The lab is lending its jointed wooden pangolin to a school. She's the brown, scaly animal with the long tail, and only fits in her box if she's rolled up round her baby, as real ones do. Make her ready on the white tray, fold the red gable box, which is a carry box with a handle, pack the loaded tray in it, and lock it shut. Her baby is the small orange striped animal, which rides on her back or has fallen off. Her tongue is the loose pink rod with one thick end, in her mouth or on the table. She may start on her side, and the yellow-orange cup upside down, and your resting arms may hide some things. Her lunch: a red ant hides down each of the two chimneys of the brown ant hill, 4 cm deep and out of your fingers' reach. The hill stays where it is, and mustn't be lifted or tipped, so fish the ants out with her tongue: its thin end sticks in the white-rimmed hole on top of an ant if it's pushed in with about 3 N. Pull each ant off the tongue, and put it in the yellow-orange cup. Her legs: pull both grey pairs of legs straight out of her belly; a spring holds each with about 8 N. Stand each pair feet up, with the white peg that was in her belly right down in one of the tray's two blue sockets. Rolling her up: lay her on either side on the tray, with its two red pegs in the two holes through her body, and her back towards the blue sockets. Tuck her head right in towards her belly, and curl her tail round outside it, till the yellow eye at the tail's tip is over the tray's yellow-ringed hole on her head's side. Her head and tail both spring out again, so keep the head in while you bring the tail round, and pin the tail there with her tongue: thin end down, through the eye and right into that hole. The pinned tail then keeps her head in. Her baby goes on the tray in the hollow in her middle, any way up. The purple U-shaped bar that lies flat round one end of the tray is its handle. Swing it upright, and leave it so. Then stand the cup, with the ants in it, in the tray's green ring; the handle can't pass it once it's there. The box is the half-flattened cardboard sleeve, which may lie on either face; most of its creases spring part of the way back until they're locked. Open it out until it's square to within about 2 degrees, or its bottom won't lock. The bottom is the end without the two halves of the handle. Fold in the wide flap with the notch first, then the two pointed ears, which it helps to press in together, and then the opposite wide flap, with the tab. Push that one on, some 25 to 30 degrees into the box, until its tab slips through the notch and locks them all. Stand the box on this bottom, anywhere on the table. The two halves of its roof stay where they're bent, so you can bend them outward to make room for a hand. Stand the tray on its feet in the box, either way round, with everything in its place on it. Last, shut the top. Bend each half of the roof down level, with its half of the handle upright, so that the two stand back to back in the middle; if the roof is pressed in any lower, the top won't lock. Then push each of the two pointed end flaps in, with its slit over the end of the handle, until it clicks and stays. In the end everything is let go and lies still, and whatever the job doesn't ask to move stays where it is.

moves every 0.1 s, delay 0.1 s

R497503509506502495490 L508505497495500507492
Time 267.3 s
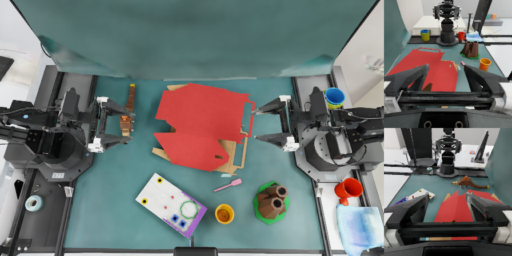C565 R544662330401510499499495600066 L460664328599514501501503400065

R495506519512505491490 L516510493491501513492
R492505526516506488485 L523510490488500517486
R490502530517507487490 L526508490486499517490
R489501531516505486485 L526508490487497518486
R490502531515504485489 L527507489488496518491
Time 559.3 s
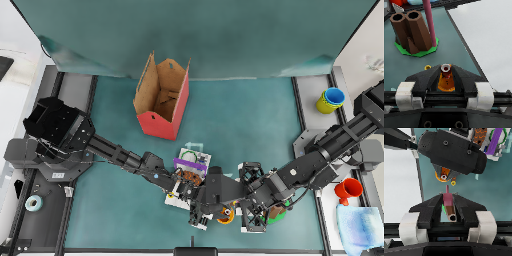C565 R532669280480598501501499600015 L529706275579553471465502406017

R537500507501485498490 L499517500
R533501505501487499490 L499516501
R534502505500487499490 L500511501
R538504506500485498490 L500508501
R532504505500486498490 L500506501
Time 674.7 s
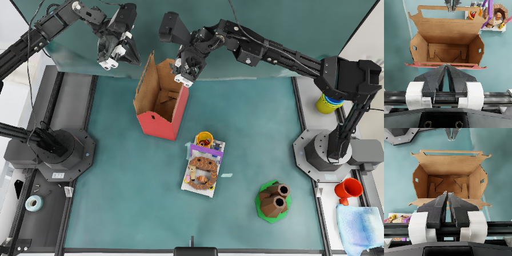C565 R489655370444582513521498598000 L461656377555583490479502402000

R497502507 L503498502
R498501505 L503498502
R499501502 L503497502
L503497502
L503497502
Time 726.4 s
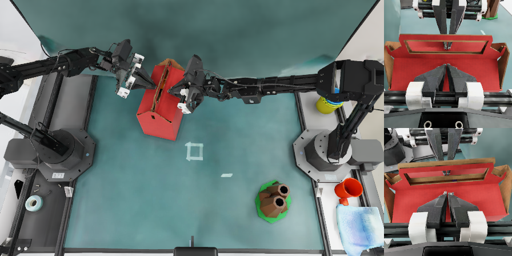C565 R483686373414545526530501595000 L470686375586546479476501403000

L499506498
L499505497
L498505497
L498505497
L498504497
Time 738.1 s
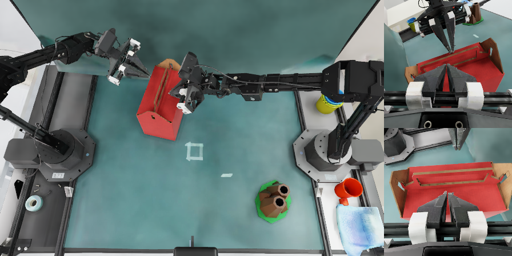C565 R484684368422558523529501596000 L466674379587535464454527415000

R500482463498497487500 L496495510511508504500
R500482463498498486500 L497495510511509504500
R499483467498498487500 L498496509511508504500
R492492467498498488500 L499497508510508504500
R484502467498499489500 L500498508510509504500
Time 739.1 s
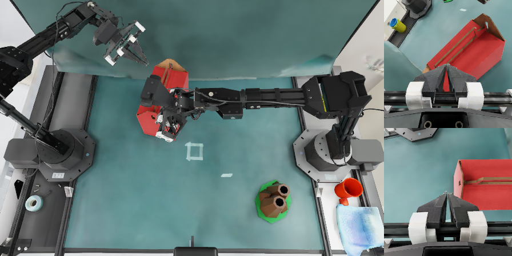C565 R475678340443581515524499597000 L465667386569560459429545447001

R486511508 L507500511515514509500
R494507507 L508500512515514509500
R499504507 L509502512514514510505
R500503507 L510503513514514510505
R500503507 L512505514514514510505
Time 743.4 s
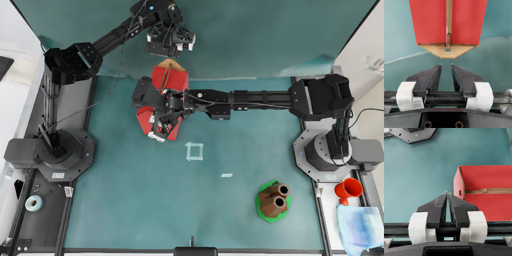C565 R470681342444581515524499597000 L484682407501600499403501525016

hold
L500498500
L500498500
L500498500
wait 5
R501500506 L499500494
R503501514 L498501488
R504500517 L497500485
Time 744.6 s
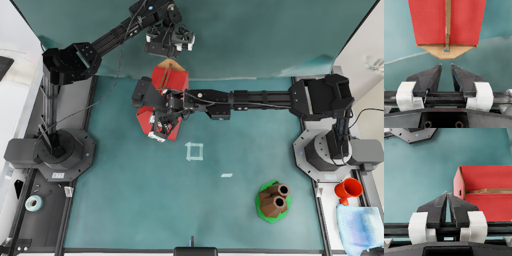C565 R470681342444581515523499597000 L483682406501600500403501525016

R505501521 L498500483
R505501517 L500501484
R506500512 L501501486
R506499510 L501502488
R506500510 L501502489
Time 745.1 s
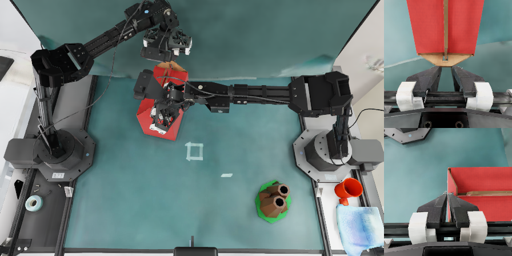C565 R471682348444582515523499597000 L482682401501600500403501525016

R506497512 L501502488
R506497513 L501502488
R506495510 L501501491
R507495513 L502501491
R507494513 L501502490
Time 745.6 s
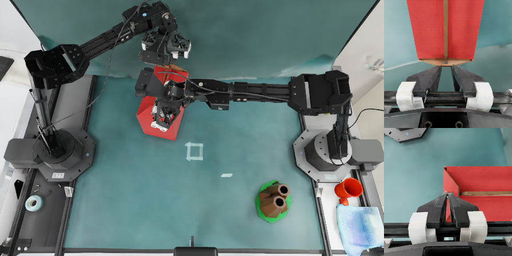C565 R471684351445582514523499597000 L481682398501600500403501525016

R506493509 L502502491
R505493506 L503502493
R505493506 L503503495
R505493506 L503503496
R503494505 L503503496
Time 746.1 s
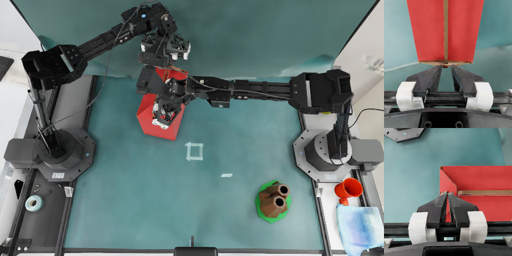C565 R472683353444582514523499597000 L481681397502600500403501525016

R502497503 L503503496
R501499501 L503502496
L503502496
L503502496
L503502496
L502502497
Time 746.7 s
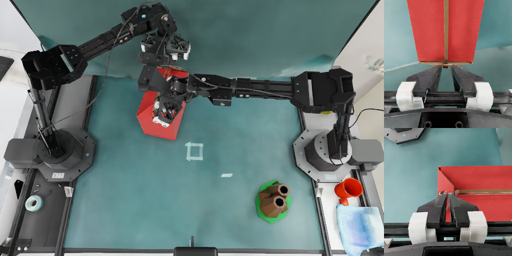C565 R473682353444582514524499597000 L481682396502600500403501525016

L502502498
L501502499
L500502500
L501502500
L501502500
hold
hold
hold
L501502500
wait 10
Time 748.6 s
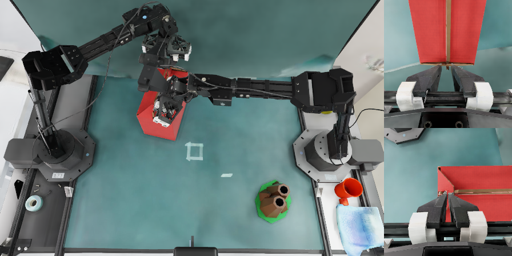C565 R473682353444581515524499597000 L481682396501600500403501525016

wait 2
L499500498
L499500495
L498499495
L498499496
L498497497
L498496498
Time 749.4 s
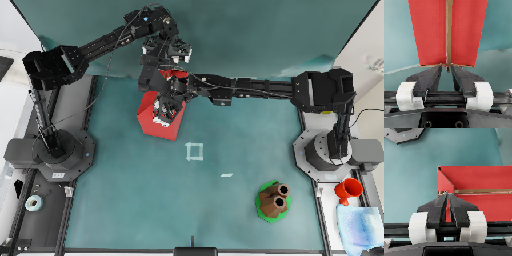C565 R473682353444581515524499597000 L481683395501600499403501525016

L499495498
L498495499
L498495498
L499496498
L498495499
L499495498
L498495499
L499496498
L498496499
L499495498
L499495498
R500497496 L500491503
R500492492 L500486508
R500489488 L502482512
R498485484 L502482514
R504477482500500501516 L500471514501500500523
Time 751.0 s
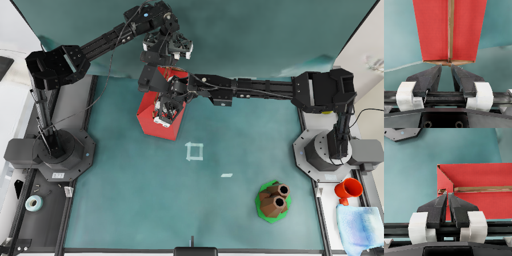C565 R474682353446583515525498597000 L483679396501600500403501526016

R510469478500499502516 L500459513501500500523
R518463477500498503535 L499451512500500500533
R513474481500498502524 L497466508500500500522
R507488486500499501514 L495483506500500500512
R501499489 L496494504
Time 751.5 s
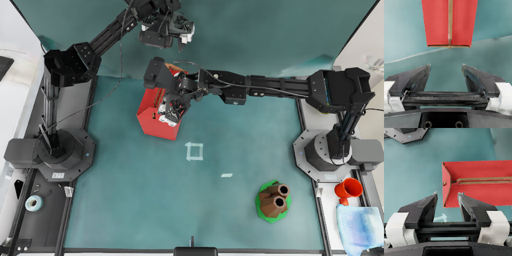C565 R479671349444581516526498597037 L484665400501600500403501525058

R499500490 L497497503
R498499489 L497498504
R498499489 L498498503
R498499489 L498498503
R498498489 L497498503
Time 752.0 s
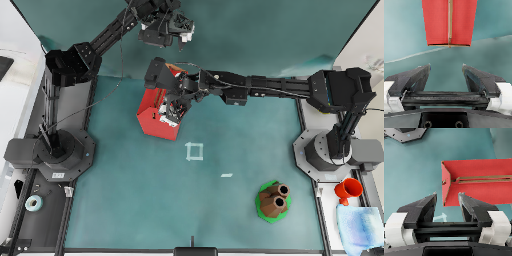C565 R480671349445582517526498596038 L484664400501600500403501526058

R498499489 L497498503
R498499491 L497498503
R499498495 L497498503
L497498503
L497498504
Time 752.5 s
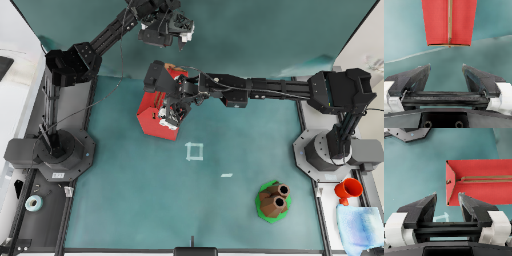C565 R479671347445582516525498597038 L484664400501600500403501526058

L498498503
L498498502
L498498502
L498498502
L498498503
L498498502
L498498502
L498498502
L498498502
L498498502
L498498502
L498498502
L498498501
L499498501
L500498500
hold
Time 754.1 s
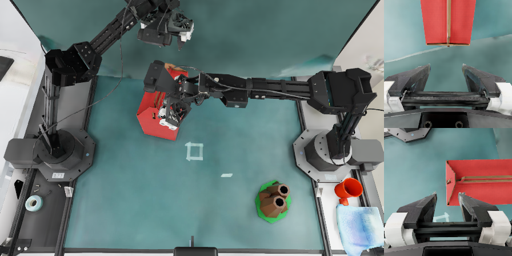C565 R479671347445582516525498597038 L483664401501600500403501525058

L500498500
R515490499500500500513 L499498500
R531479497500500500513 L499498500
R542473495500500500521 L500498500
R545475493500500499514 L499498500
R530487495499499498508
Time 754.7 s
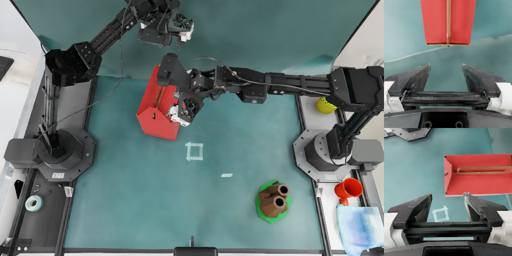C565 R489662346443580516525499597059 L483664401501600500403501526058

R515501497 L500498500
R504510500 L499498501
R502512501501500497500 L499498501
R501510502
R501509501
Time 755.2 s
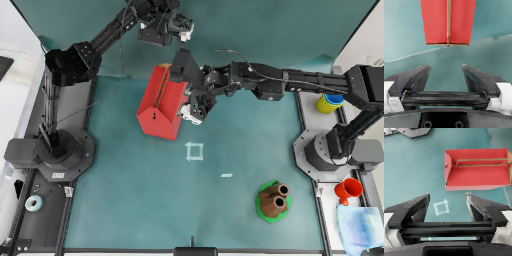C565 R495659344443581515525499597064 L483664401501600500403501526058

R500508501
R500508500
R500508501 L500498500
R500509500 L500498499
R500509500 L501498499
R500508500
R500509500
R500508500
R500508500
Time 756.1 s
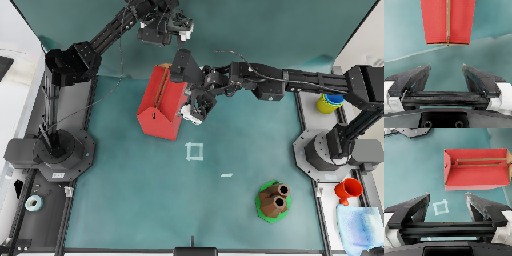C565 R495659344443581515525499597064 L483664401501600500403501525058

R500508500
R500508500
R500509500
R500509500
R500507500
R499505500
R499505500
R499505501
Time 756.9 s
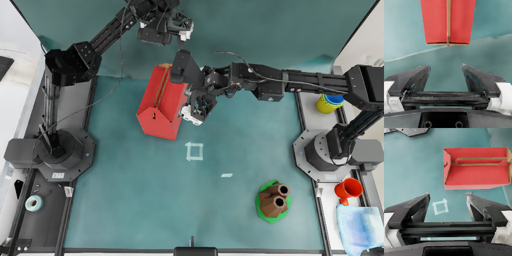C565 R495659344443581516524498597064 L483664401501600500403501525058

R499505501
R499505501
R499504501
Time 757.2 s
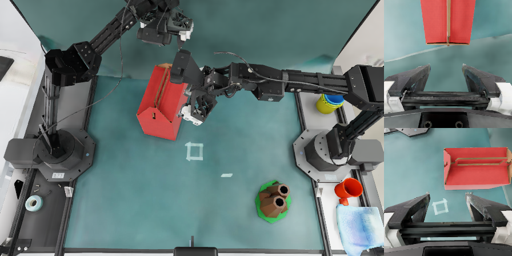C565 R495660344443581516524498597064 L483664401501600500403501525058

done
